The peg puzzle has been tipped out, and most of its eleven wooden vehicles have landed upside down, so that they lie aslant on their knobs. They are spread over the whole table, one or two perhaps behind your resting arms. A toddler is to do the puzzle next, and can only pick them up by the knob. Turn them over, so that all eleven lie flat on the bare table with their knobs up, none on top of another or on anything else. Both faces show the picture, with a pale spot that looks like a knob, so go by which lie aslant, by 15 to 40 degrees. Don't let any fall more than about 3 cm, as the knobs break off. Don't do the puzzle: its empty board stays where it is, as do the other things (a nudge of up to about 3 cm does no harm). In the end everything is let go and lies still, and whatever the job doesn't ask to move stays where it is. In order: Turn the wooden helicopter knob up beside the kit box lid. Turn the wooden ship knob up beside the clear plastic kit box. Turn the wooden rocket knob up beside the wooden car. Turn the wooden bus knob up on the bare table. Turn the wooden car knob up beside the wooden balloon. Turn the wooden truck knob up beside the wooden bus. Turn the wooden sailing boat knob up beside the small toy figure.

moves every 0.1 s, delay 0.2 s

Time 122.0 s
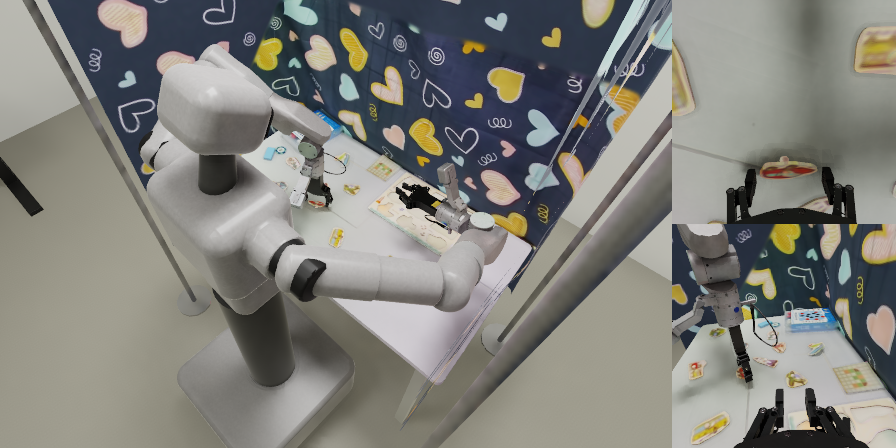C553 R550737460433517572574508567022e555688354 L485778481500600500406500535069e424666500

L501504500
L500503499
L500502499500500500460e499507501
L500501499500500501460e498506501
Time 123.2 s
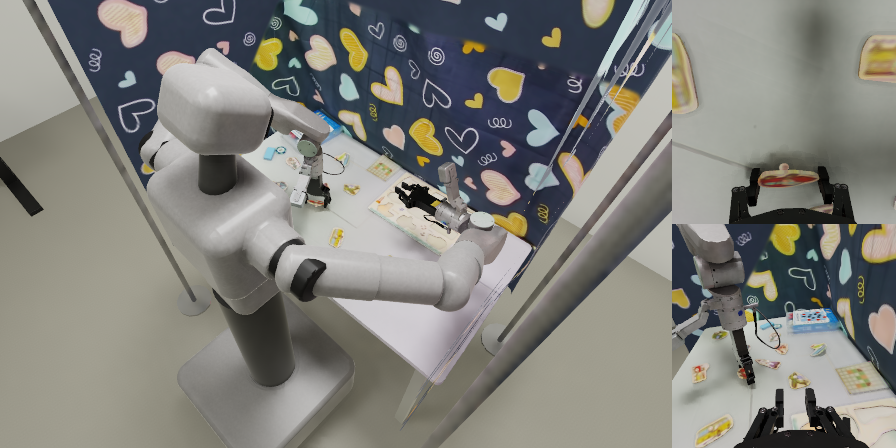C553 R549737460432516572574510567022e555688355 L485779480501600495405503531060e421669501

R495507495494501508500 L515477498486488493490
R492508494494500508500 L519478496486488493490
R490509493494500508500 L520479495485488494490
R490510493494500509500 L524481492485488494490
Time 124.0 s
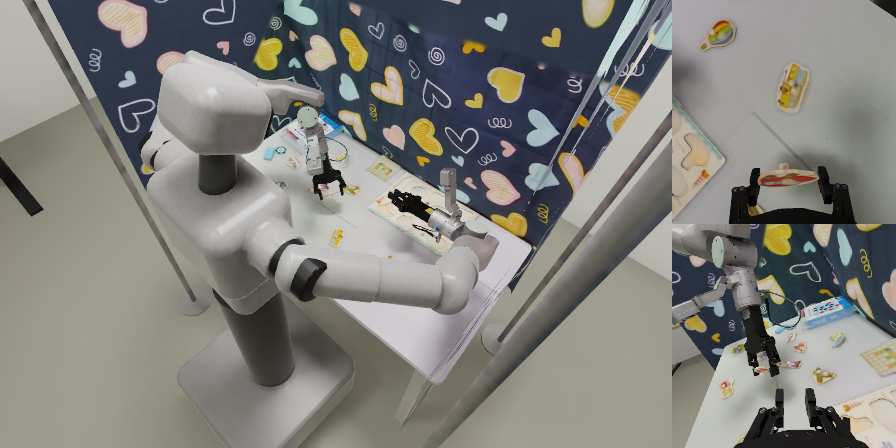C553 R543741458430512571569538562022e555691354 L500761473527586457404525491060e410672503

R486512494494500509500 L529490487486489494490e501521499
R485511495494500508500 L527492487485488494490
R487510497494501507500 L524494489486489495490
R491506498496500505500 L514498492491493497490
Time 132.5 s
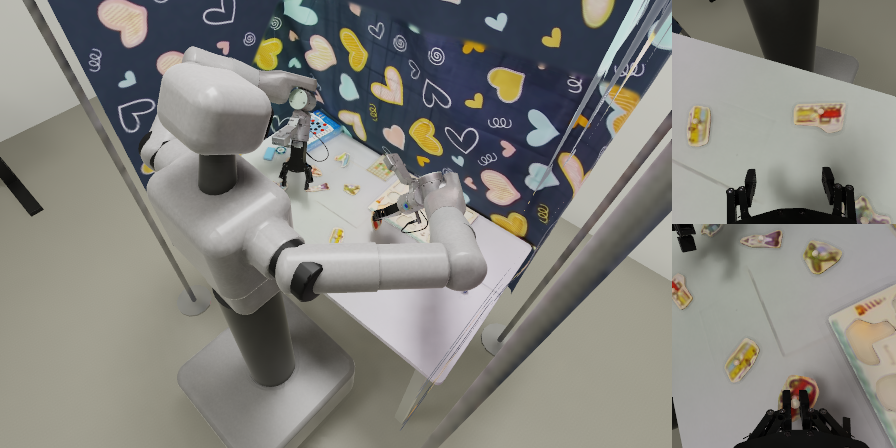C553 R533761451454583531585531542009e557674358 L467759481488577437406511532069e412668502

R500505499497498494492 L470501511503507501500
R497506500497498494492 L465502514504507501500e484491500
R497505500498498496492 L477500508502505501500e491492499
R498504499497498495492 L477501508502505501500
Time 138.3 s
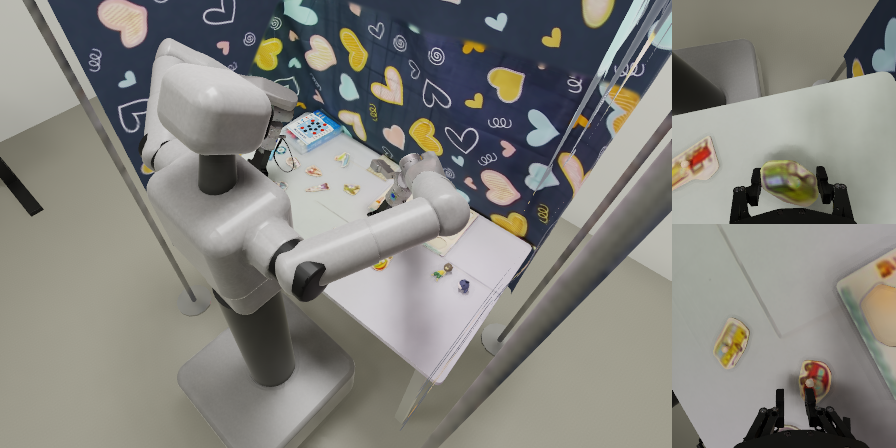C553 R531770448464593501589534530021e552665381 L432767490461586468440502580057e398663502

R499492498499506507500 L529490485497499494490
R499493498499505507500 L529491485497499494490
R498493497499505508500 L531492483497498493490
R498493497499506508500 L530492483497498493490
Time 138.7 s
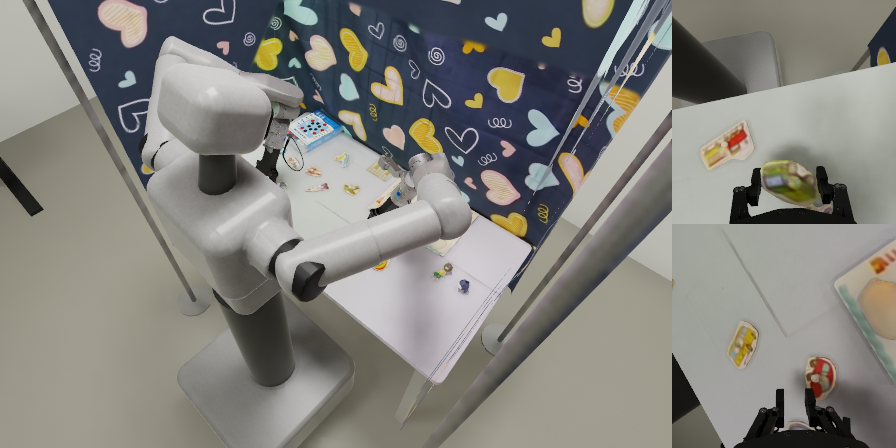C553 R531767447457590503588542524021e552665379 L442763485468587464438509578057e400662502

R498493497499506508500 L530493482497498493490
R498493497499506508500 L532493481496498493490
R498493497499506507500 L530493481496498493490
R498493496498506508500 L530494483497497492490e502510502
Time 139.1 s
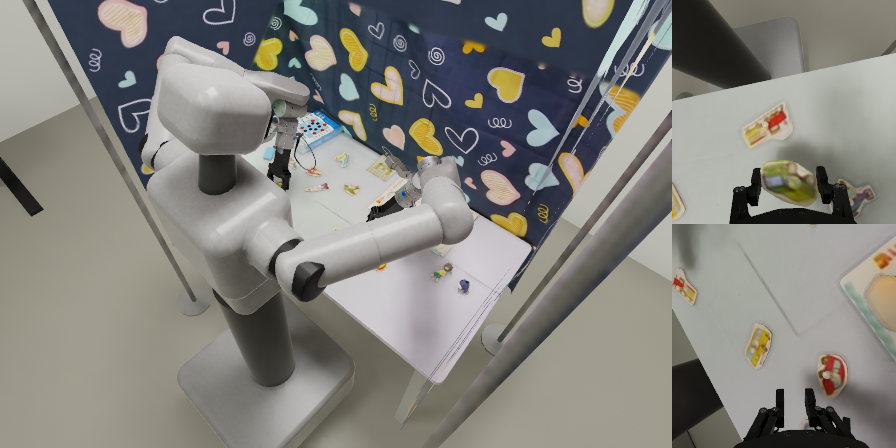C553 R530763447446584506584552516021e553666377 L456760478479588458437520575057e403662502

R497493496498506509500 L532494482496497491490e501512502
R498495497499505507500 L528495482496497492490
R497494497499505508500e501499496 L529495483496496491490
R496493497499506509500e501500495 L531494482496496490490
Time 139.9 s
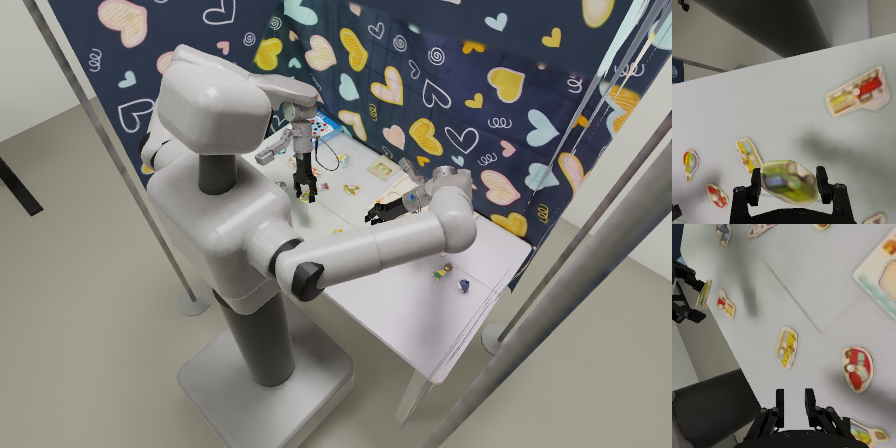C553 R527757445431571513572569503021e555668372 L480756465504586449437542565057e405668503

R497497497499506507500 L518497487496496490490e491517501
R495494497499507510500 L525497486494495487490
R495494495498508512500 L525496483493494485490
R495495496498508512500 L523497485493494484490
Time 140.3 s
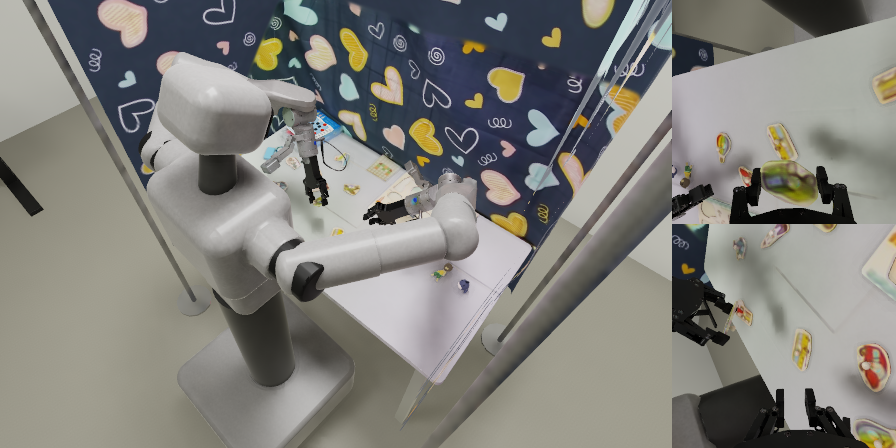C553 R526754444424563518563577496021e556669370 L490754459521581444442556559057e403673503

R495496497498508511500 L519497486493494484490
R494497497498508511500 L517498488493493484490
R494497496498508512500 L514497490493493484490
R494498496498508512500 L512498491492494484490
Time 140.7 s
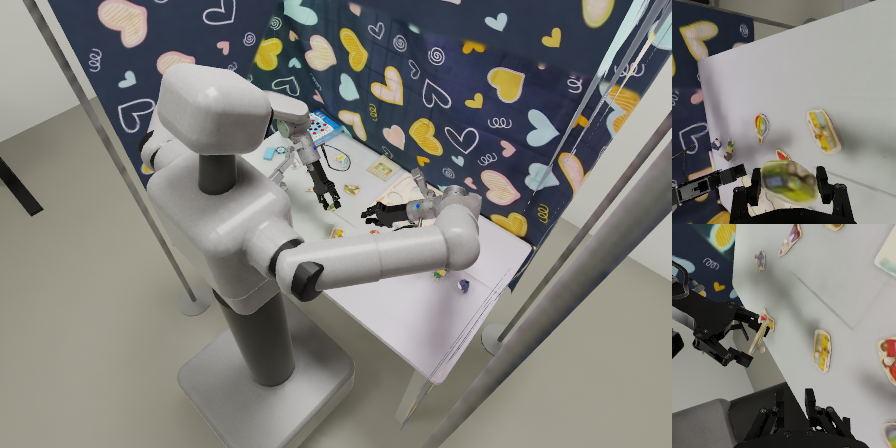C553 R524752444418552525551585489021e556672366 L499753454540570441451571550057e399680503

R494498497498508512500e501506494 L510499493492494484490
R494499498498508511500e500506495 L508500494493493484490
R496501497499504507500 L503501496496496491490
R496501497499504507500 L501501495495496491490
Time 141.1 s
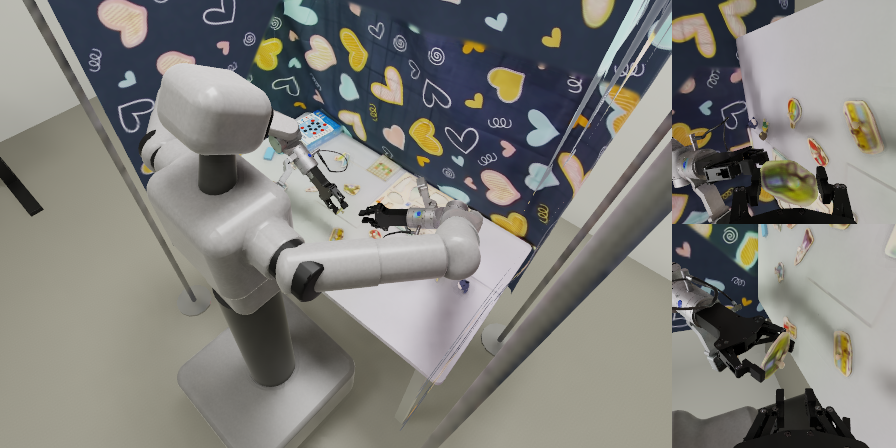C553 R522749443414537535533593482021e557675363 L506751451563548439468587537057e393687501

R496500499498507509500 L506498497494495485490
R497501498498505507500 L501502498496496491490
R496501498499505508500 L501503499496496491490
R496499500499507510500 L504499499494494486490e495520493
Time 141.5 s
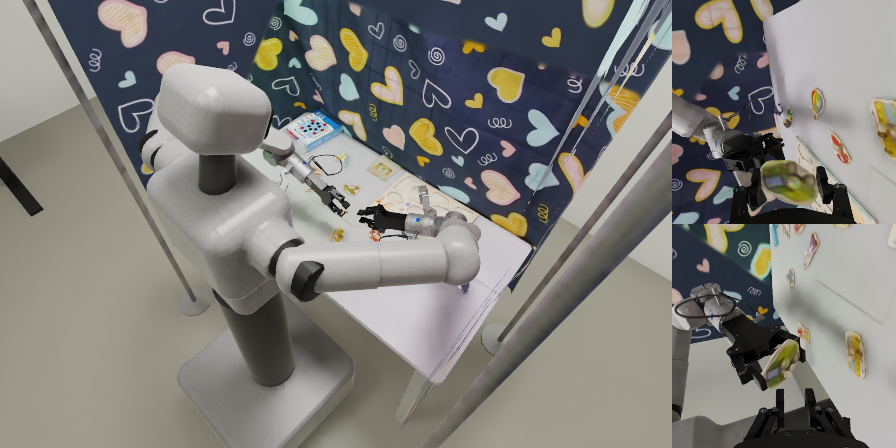C553 R520749443413529541522595479021e557678361 L508750449574532441482594529057e390693500

R496502499498508511500 L503503498493494484490e497525491
R495502499498507512500 L502502497492494484490
R495501499498506510500 L502503498493495487490
R496502499498505508500 L502503498495496489490
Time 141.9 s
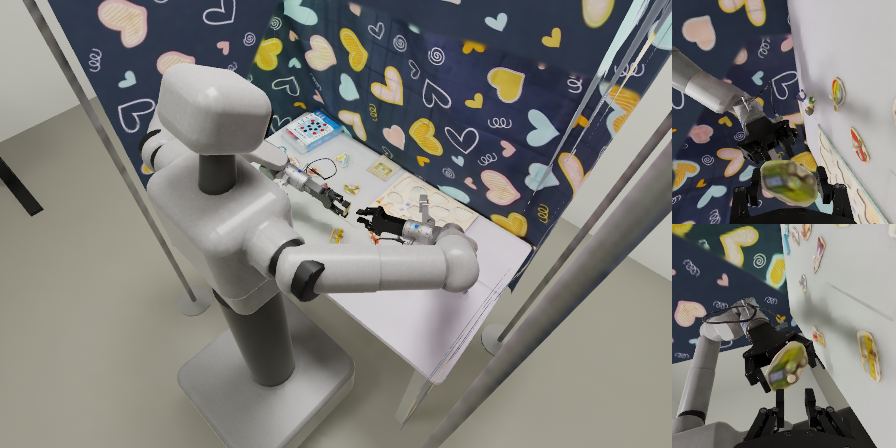C553 R519749444414518549507597476021e557681359 L510749449583511445500598520057e389699497

R497501499499503504500 L502502499498498494490
R498501498 L500502499
hold
hold
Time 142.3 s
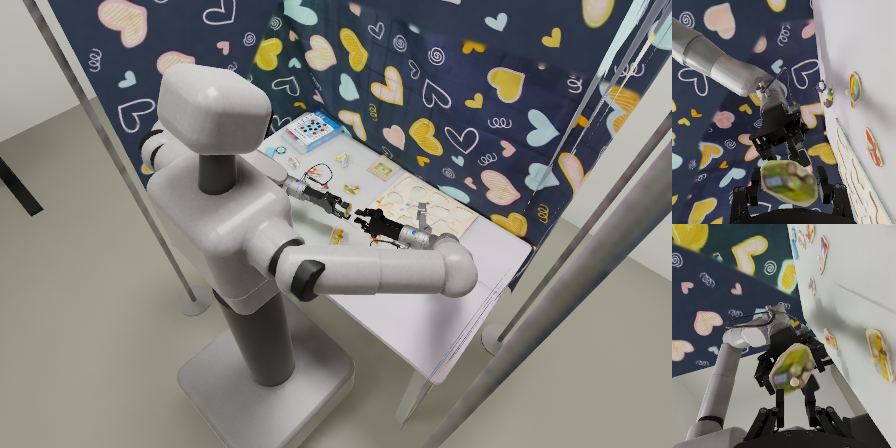C553 R518749444416512553497597474021e556684358 L510750448585498448511598515057e391705495

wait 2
R497502505
R495503510
R495502508
R494502506499500499500
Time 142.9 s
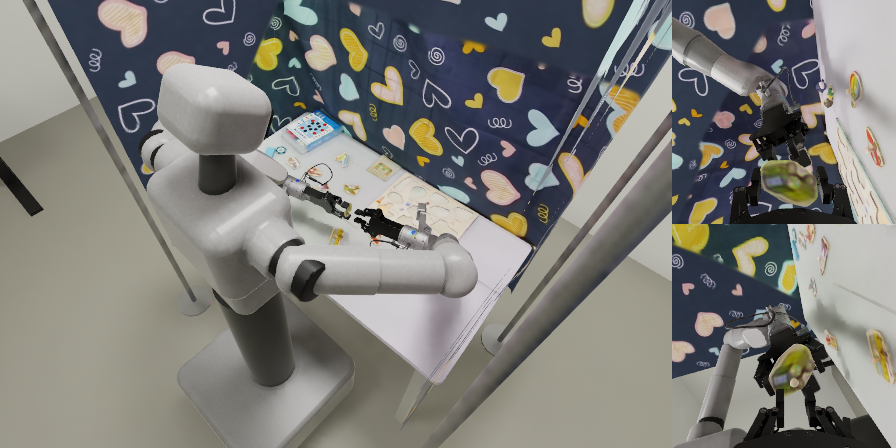C553 R518749444416511554497597474021e556684358 L510750448585498448512598515057e391705495

R494502505
R493500505
R496500504
R495500504
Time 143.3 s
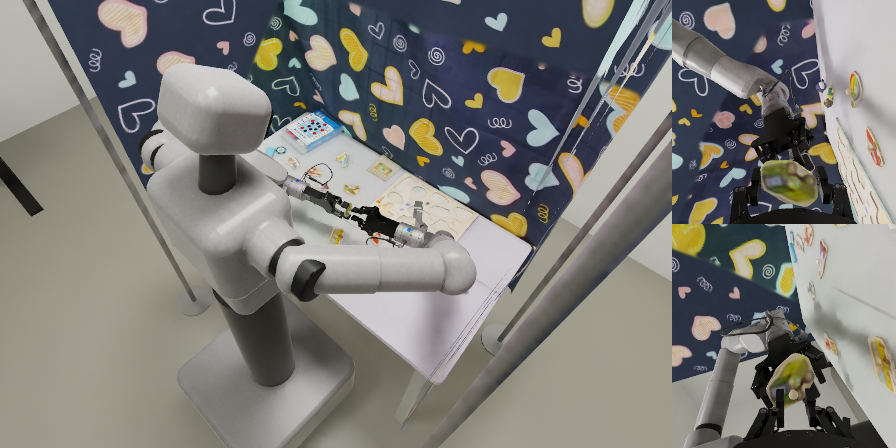C553 R515750447417513554497596473021e556684360 L510750448585498448512598515057e391705495

R494501505
R494501503
R496500502
R497500501
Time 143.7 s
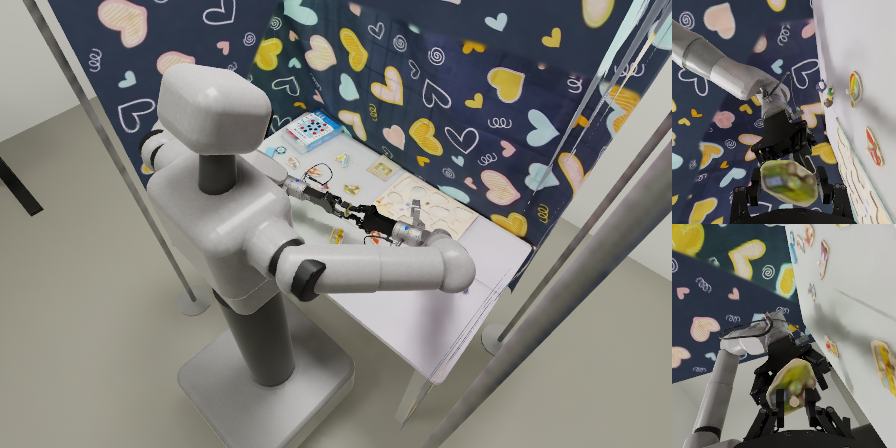C553 R514750448417513554497596473021e556684361 L510750448585498448512598515057e390705495

R498500501500499499478
R498500501500499499478
R499499501500500500488
R499500501500500500492
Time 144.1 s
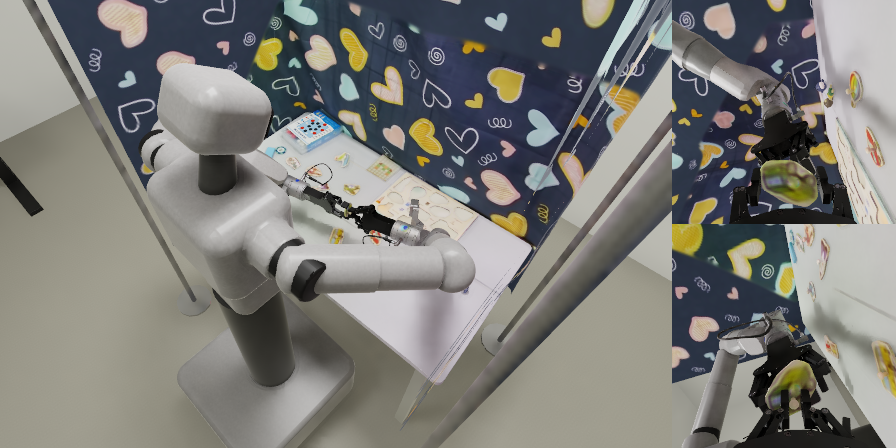C553 R513751449417513554498596473010e556684361 L510750448585498448512598515057e390705495

R499500500500500500492
R499500500500500500492
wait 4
L501500500500500500514
L501500500500500500513
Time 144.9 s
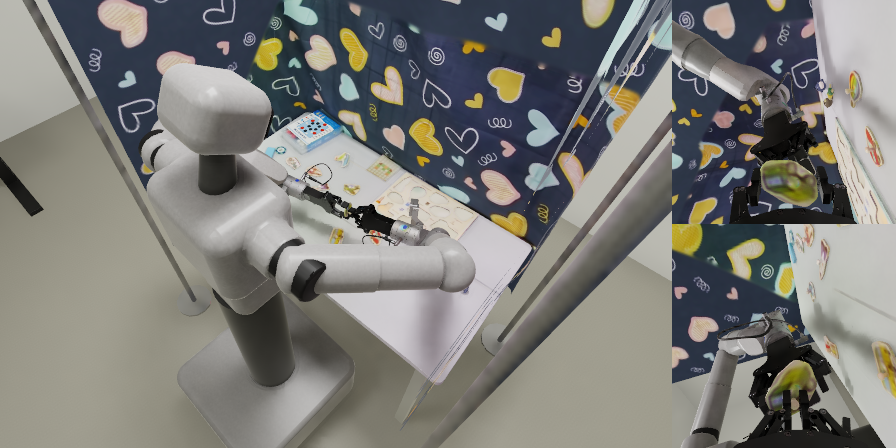C553 R513751449417513554498596473008e556684361 L510750448585498448511598515057e390705495

L500500500500500500512
R502500500
R502500500
hold
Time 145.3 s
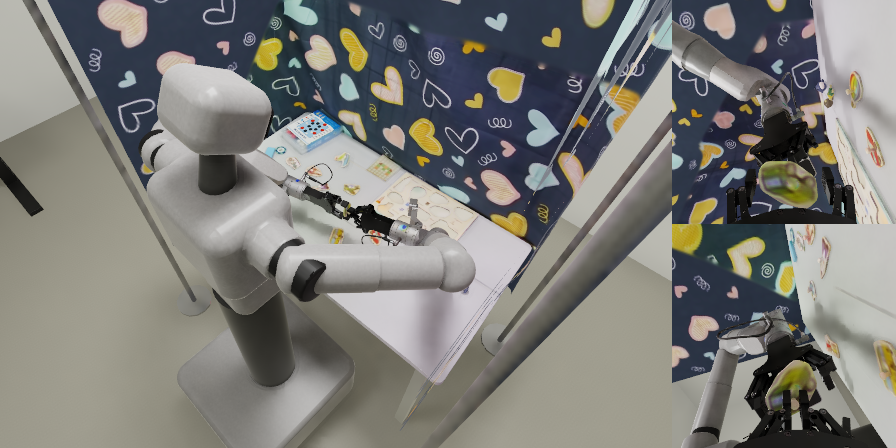C553 R512750449416513553498596473008e556684361 L510750448585498448512598515069e390705495

hold
R505500499 L495500502
R509500498 L489501504
R508500498500499497492 L489501505496497500500
R506500498500498494492 L491502503492494501500
R505499499499497490492 L493503503487491502500
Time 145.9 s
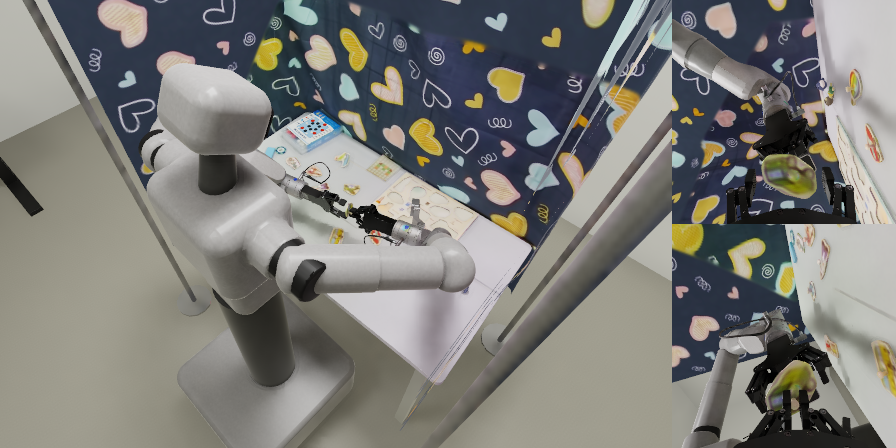C553 R514750448416514553499596473008e556684361 L508749450586497449512598514069e389705495

R505500499499497488492 L493502505484489502500
R505498500500497488492 L493502507484489502500
R505499501500497488492 L492503509484489502500
R504500502500496488492 L493503513484488502500
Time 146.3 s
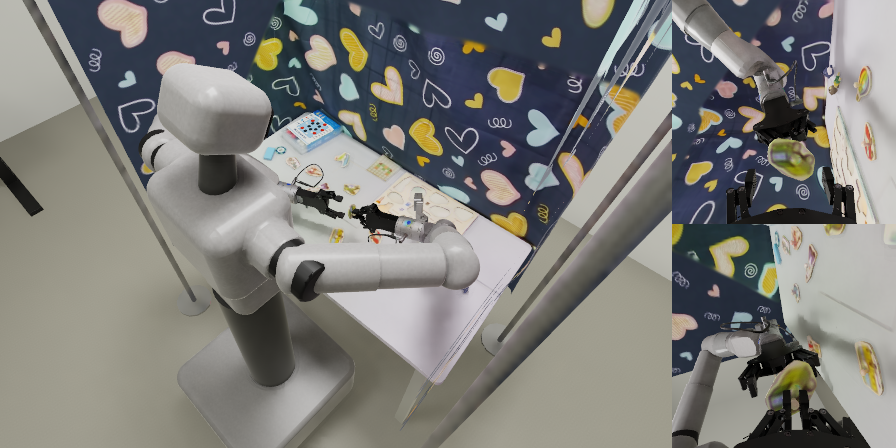C553 R516751448417526549513595472008e557679360 L506750452592491462509600497069e385707493

R504500503499496488492 L494503515484488502500
R503501504499496488492 L495503518484489501500
R501500505500496488492 L495504521484489501500
R500501507500496488492 L495505525484489502500
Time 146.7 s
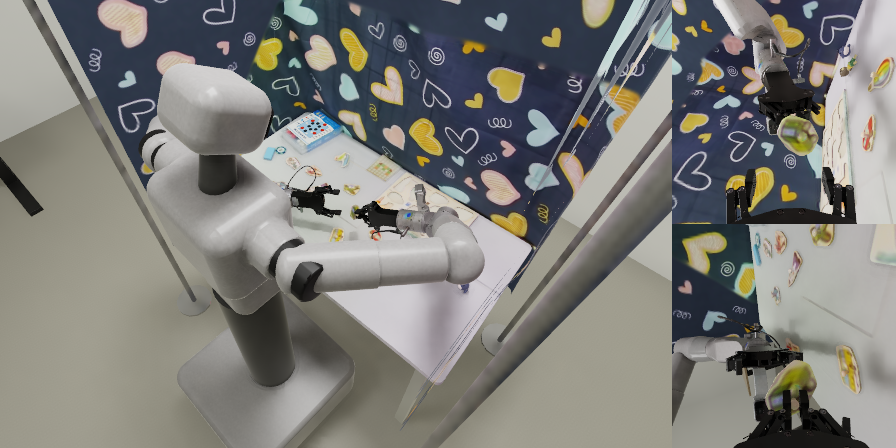C553 R518752448421541545531591471008e557674361 L504750458597486481509597476069e382709490

R500502508499496489492 L496505527484489502500
R499503509499496489492e499495505 L497504530484488501500
R498505509499496488492e499496504 L498504531484488501500
R496504510500496488492 L499504533484489502500
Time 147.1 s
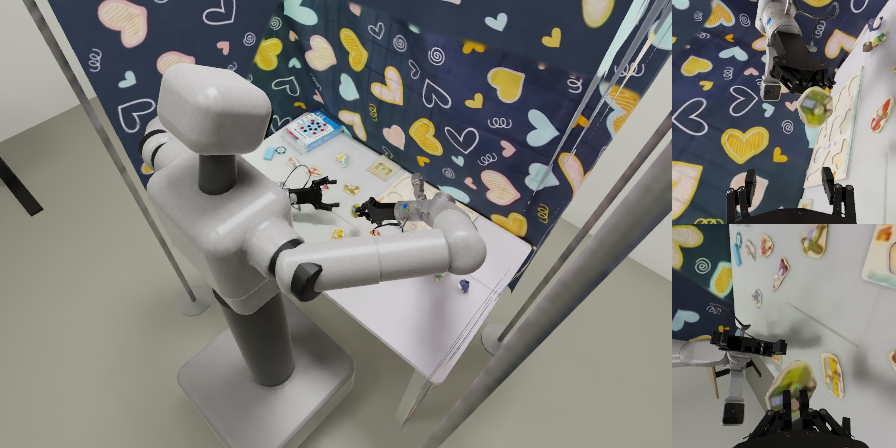C553 R519754451427555541547584472008e557669363 L503752470599487501512589456069e380710489

R496505511500496488492 L500504535484489501500
R496504513500496489492 L501505536485489501500
R495506512499496489492 L501506536486489502500
R495504507499497493492 L501503522491494501500
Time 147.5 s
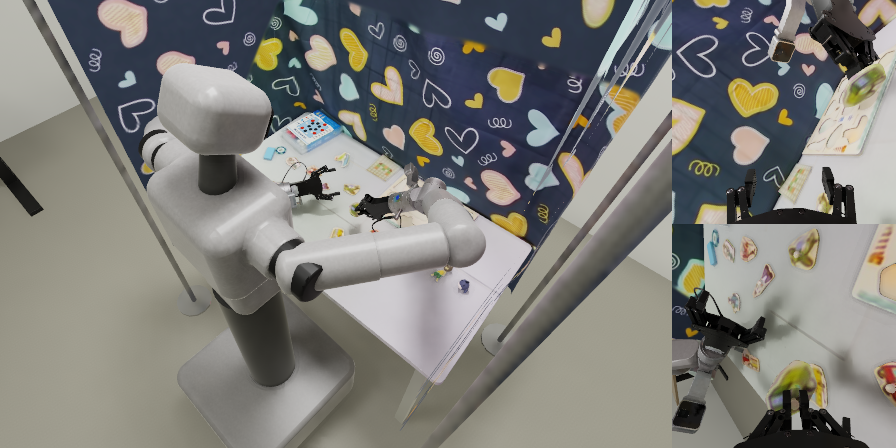C553 R519756454435566537561575473008e557668365 L503754482598490518519578441069e379711488

R495504507500497493492e499503505 L502502522491494500500e497504496
R497507509500497490492e498505507 L502506531487490501500e498504496
R494504507500497494492 L501504523491493501500
R493506507499497494492 L502504521491494501500
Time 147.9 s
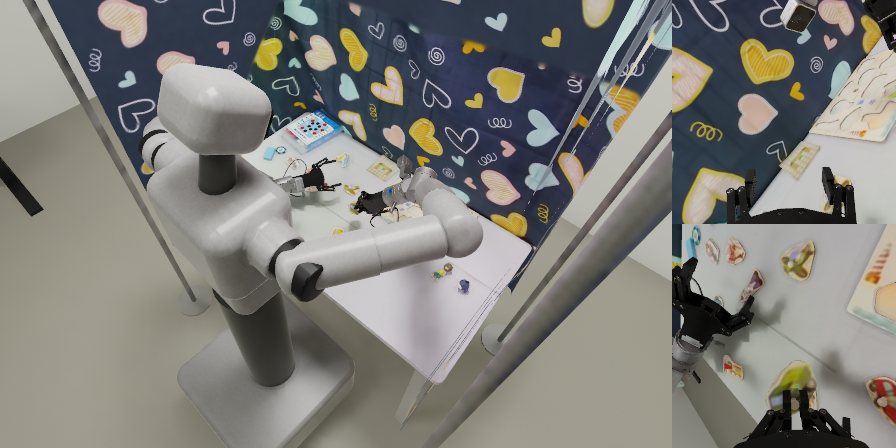C553 R519759459444576534573564475008e555666370 L503756496594498533526566430069e378711488

R495509509499497490492 L502506530486490501500
R494509511499496488492 L504504535485488501500
R493508510499496488492e495505514 L506504532485489501500
R494509510499496488492e496508512 L505504530485489501500
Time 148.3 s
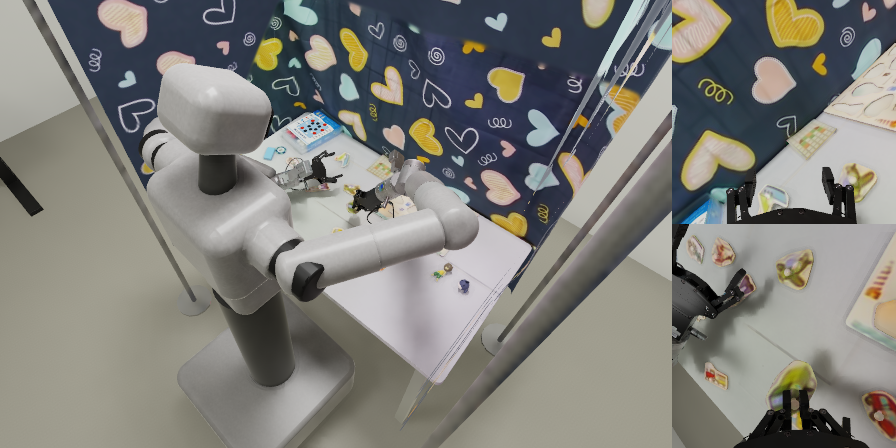C553 R518762462453583531581554477008e554666374 L503759507589507545535554423069e379712487

R491509509499495490492 L505504528485489501500
R492511507499495489492 L505504524485489501500
R494509507499496489492 L504503521486489501500
R495505504499497493492e497508507 L504500512491493500500
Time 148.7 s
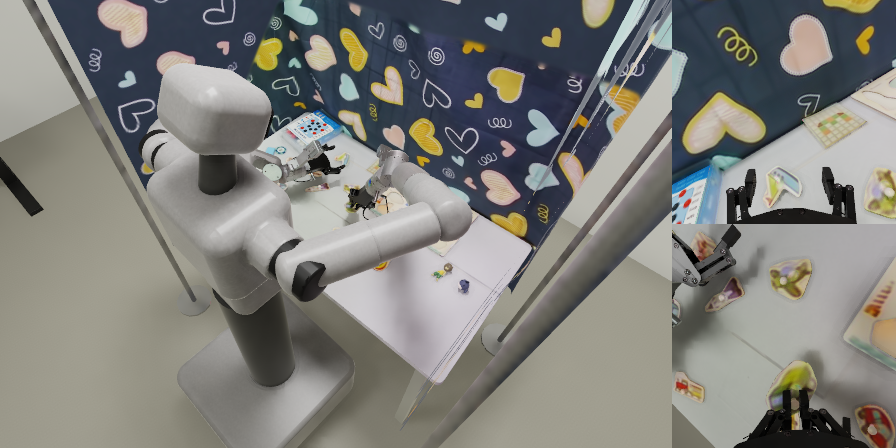C553 R517765466467590527590539481008e552667380 L504762519580521556547536419069e381713488

R496505504499497493492e498510505 L504500510491493500500
R495507503499498493492 L502504511489492501500
R495507501499498494492 L503500509492493500500
R495505502500497493492 L502500508491493500500e506507497
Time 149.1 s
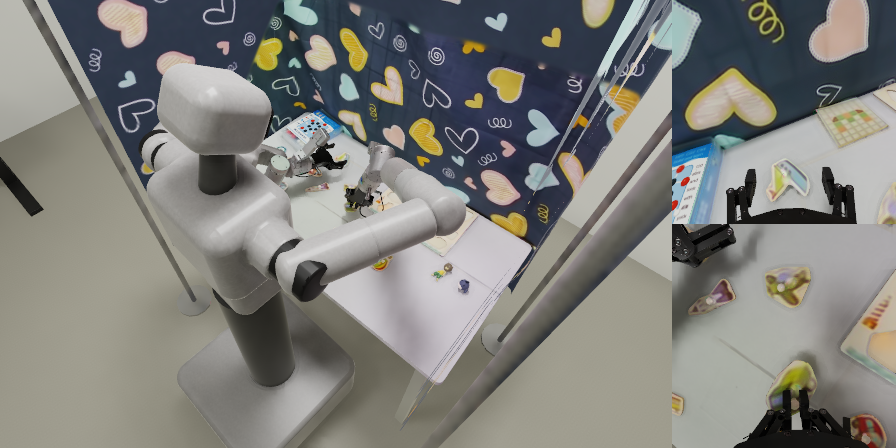C553 R517767468476594526595528484008e551669383 L505764524574530560555526420069e383714488

R497506501499497492492 L502503507489492501500
R496505501499497493492e497510506 L502502506490493500500
R497505501499497491492e497512506 L502503504489492500500
R495508500499496490492 L501503505486489501500
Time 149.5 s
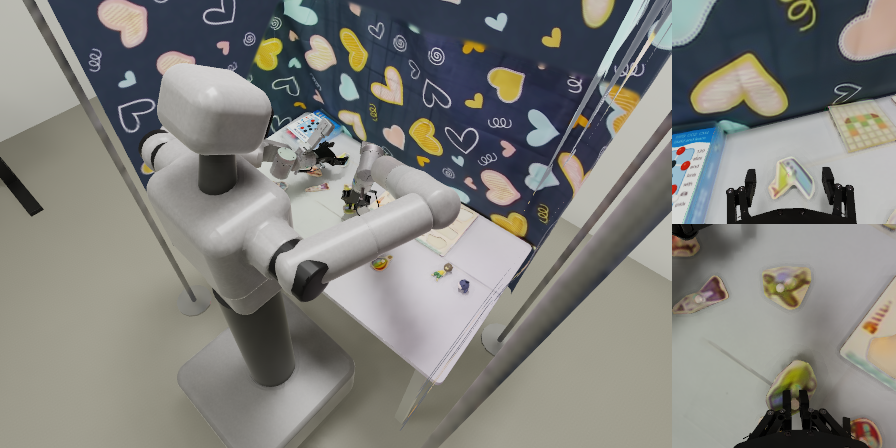C553 R516769469486596524597518486008e549669387 L505765528566540563563515424069e386716487

R494508500499496492492 L503501503487490501500
R495506500499497493492 L503500503490492500500
R497504499499498496492 L502500502495496500500
R496502499e500507500 L502499501
